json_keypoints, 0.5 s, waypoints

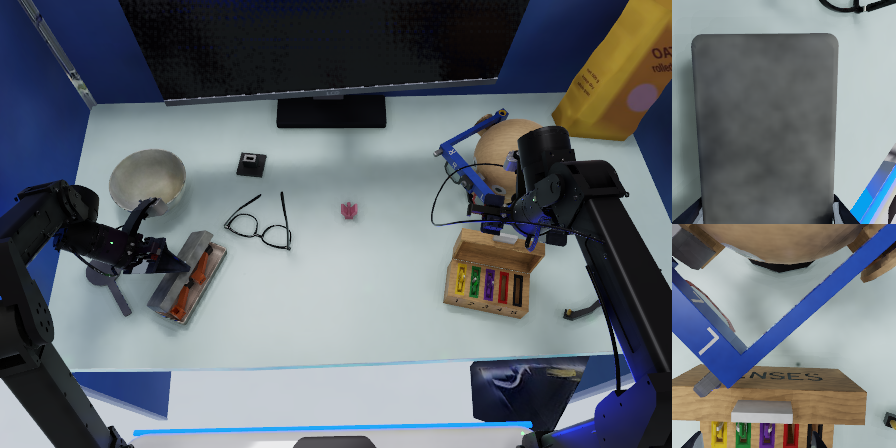R 349 -295 164, 27 -6 -96, -22 -98 0, 53. L 337 271 55, -4 -71 -70, -28 -66 69, 60. Camera -4 -5 864, 46 -1 -89, -2 -100 0
{"right": {"points": [316.3, -288.0, 279.5, 356.9, -259.6, 164.2, 341.1, -331.2, 164.3]}, "left": {"points": [341.8, 356.9, 139.1, 325.9, 244.7, 83.0, 348.3, 297.9, 27.4]}}

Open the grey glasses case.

{"right": {"points": [316.2, -288.1, 279.3, 356.8, -259.6, 164.1, 340.9, -331.4, 164.1]}, "left": {"points": [341.1, 356.6, 139.4, 322.8, 238.2, 89.7, 350.6, 303.6, 21.4]}}
